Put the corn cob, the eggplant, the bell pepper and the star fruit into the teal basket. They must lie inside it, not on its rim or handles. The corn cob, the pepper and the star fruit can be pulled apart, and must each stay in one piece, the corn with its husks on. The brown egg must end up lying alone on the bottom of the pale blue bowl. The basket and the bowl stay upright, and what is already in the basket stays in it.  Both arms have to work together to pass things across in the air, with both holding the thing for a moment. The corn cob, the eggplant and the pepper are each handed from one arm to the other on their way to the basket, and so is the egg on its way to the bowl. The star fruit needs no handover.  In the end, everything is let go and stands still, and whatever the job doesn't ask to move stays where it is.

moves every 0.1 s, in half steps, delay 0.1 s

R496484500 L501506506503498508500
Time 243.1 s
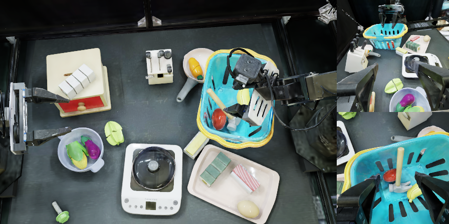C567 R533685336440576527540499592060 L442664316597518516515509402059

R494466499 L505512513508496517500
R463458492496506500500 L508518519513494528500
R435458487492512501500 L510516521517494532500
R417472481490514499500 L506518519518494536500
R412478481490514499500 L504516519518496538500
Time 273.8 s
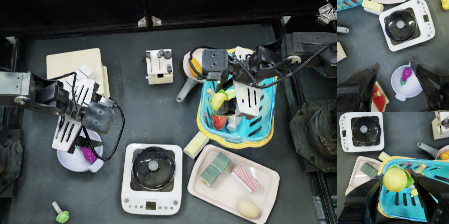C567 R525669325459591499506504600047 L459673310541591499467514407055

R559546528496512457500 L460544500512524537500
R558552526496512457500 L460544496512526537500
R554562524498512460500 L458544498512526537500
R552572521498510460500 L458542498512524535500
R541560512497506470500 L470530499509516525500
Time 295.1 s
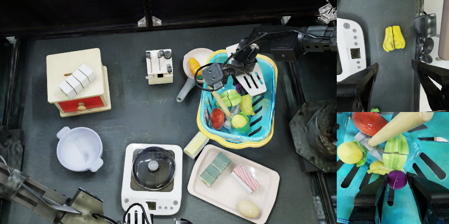C567 R545703352500600498467502594030 L484699251518598500505499400058

R498500502500500500513
R498498502502500500510
R498498502
R498498502
hold
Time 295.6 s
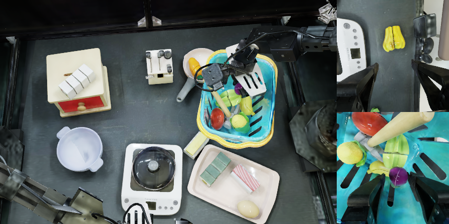C567 R545703352501600498466502594042 L484699251518598500505499400058

R498486500 L506514499
R498476500 L512526499502502502500
R498452500 L518544500
R494434503 L520564500
R492426503 L518562500
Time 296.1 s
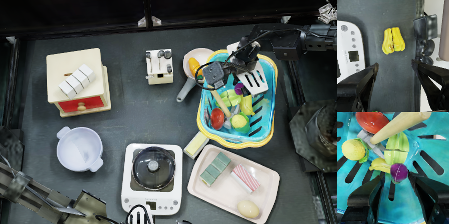C567 R546699351501600498466502594042 L485703250518598500505499400058

R494430503 L516556502
R496438504 L512548505
R496448504 L511540507
R496466504 L507532509
R494470503 L505530509
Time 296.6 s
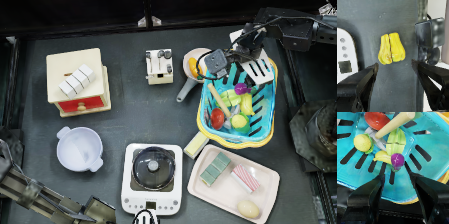C567 R546687351502600498466502594042 L487710249519598500504499400058

R494472503 L505530511
R494472503 L505530511
R494472503 L505530513
R496474504 L505530513
R494474503 L503530510
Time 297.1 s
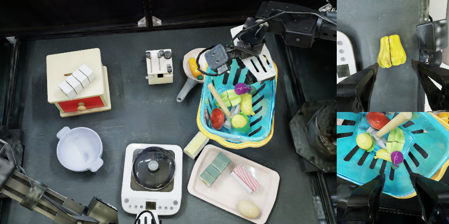C567 R545683351502600498466502594042 L488712249519598500504499400058

R494474503 L503528510
R496480504 L501526510
R496484504 L501522512
R496488504 L499522512502498504500
R494490503 L499522512502498504500
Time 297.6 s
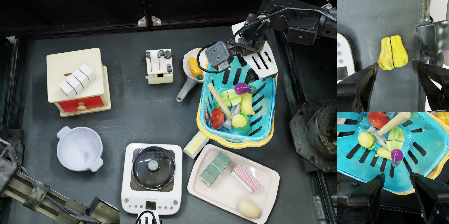C567 R545681351502600498466502594042 L488714249519598500503499400058

R493492505 L499520510
R494492503 L499516510
R496494502 L499510508
R498496502 L500504504
hold
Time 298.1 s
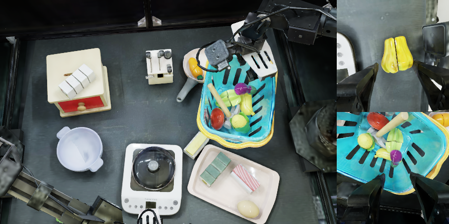C567 R545680352501600499466502594042 L488716251518598501504500400058

hold
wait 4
R500500500498500500517 L502498500500500500462
R500500500498500500517 L500498498500500500462
R500500500500500500509 L500500500500500500472
L500500500500500500474
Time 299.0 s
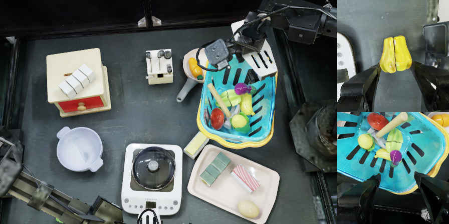C567 R545679352500600498466502594058 L488717251517598500504500400047

L500500500500500500474
L502498498500500500474
R482492484497500508500 L498486500
R465484466496502516500 L496472500
R447478450493504525500 L495444508500500496490
R438472443493506531500 L494420516499500492490
R447476452495504528500 L498418516499500490490
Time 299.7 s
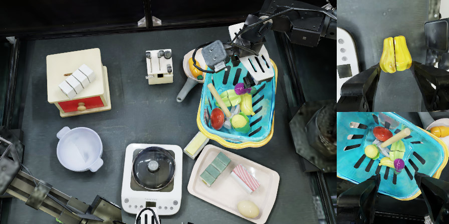C567 R539677346491599496468501595058 L487713252516599502504501400047

R454478457495504526500 L498426536499498486490
R456480459493506525500 L500432554500498480490
R458482459493506527500 L503430565500498476490
R460486458493506527500 L507434569501498474490
R462488456493506525500 L505440571501500472490
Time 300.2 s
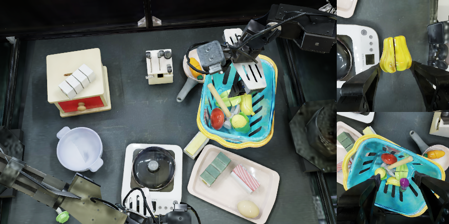C567 R528672338470595493473498596058 L486700261527596502506501400047

R464490458493506525500 L505444571501500472490
R464492458493504525500 L506444573501498470490
R466492460491504525500 L504446573501498470490
R466490458491506525500 L504448573501498468490
R464490460491506525500 L504446573501500468490
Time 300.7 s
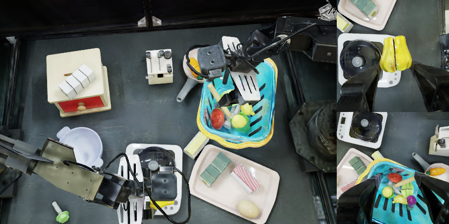C567 R519667329449586491478497598058 L487689278548588504507500400047

R464492458493506527500 L504448573501500468490
R466492458493506525500 L504448573501498470490
R464488458493506525500 L504450573501498470490
R462486458493506525500 L503450571501500470490
R462486460493504525500 L505452571503498470490
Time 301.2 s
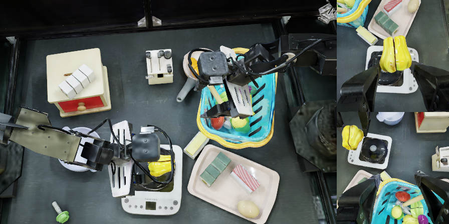C567 R511664322434574490483498599058 L488680293564577505508500400047

R462480462493504525500 L505448569501498474490
R465478466494504523500 L502450561500500478490
R469480471496504520500 L501456550500498480490
R474488475496504516500 L502464538498498484490
R484498482499502510500 L502476522499498490490
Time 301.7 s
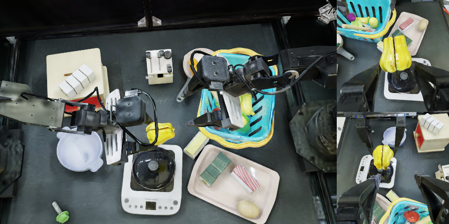C567 R503657315421560490488500599058 L489670307576565507509501400047

R481478488499502512500 L502460518499498488490
R479458490496504516500 L502440516500500484490
R481464492497502514500 L503450512499500488490
R487476493499500510500 L505468507499498492490
R494488495 L508482503
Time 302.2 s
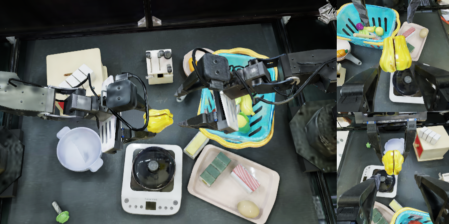C567 R499652313415553491490501600058 L488663311580560508509500400047

R496492496 L506486501
R496492496 L508484499
R496492496 L508484499
R496494496 L506486499
R498496498 L502494500
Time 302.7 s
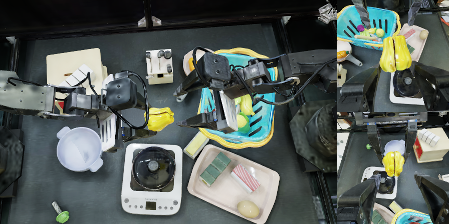C567 R499651313415552491490501600058 L489661311581559508509500400047

L502498500
hold
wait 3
R486510495
R479518490
R475522487
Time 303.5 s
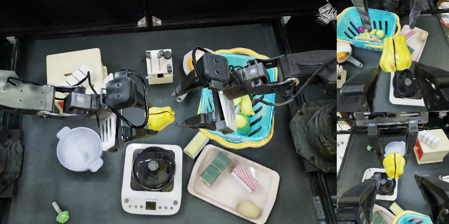C567 R498651312414551491490501600058 L489661311581558508510500400047

R477520492
R480516496
R482512498
R482512498
R484514498
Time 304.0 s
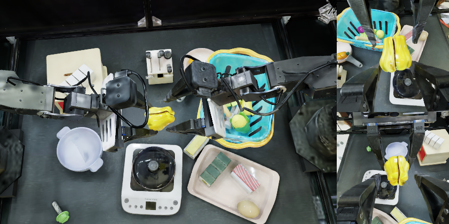C567 R493654311414551491490501600058 L489661311581558508510500400047

R486512499
R488510499
R492508499
R496504500
R498504500
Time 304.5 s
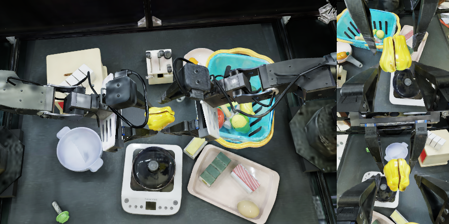C567 R491656311414551491490501600058 L489661311581558508510500400047

hold
R500504500
R500504500
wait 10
R500502500500500498460
R500500500500500500460
R500500500500500500471
R500500500500500500473
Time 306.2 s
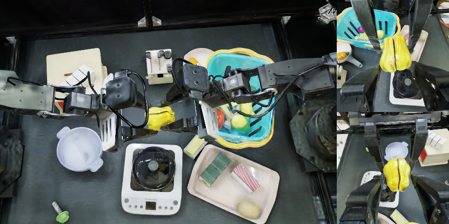C567 R491656311415551491490501600044 L489661311581558508510500400047

R500500500500500500474
R500500500500500500474
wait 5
L500502500500500500514
L500500500500500500513
L500498500500500500510
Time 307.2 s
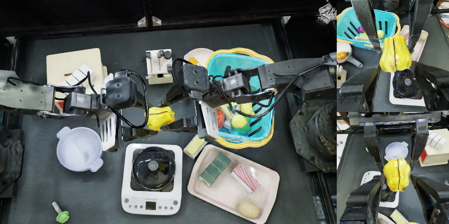C567 R491656311415551491490501600044 L489661311581558508510500400057

hold
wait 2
R526500505500500498490 L494496499
R551498511498502496490 L488492499
R572510526495510485490 L480482498
R578524538493518475490 L474480497
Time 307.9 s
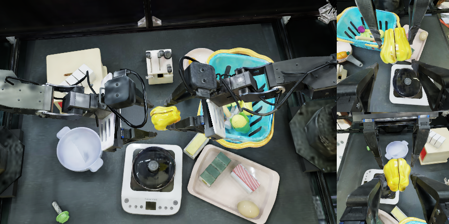C567 R495655311415552491491502600044 L488660311581558508510500400058

R564530539495518475490 L474486495
R562534541493520473490 L466486494
R566538543491522469490 L458482494
R569540547490526465490 L449474491
R569538547490526463490 L445470490
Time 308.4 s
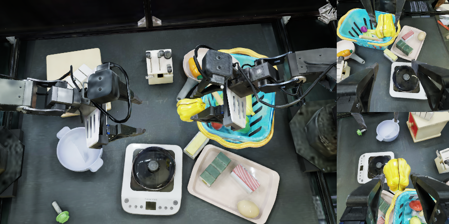C567 R510660319428569499507509599044 L481653311582557508511499401058

R568540545490526463490 L449474489
R564532541490526465490 L455482489
R560526540488528465490 L473492491
R558522540487528467490 L487504491
R558522540489528467490 L495510491
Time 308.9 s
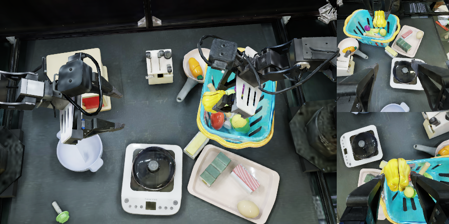C567 R523667327447585504526511596044 L473647311582557509511499401058

R558526540490526465490 L497510492
R558528538488526465490 L499510490
R560530540488528465490 L499512492
R560534538488528465490 L499508492
R560540538488528465490 L500504496
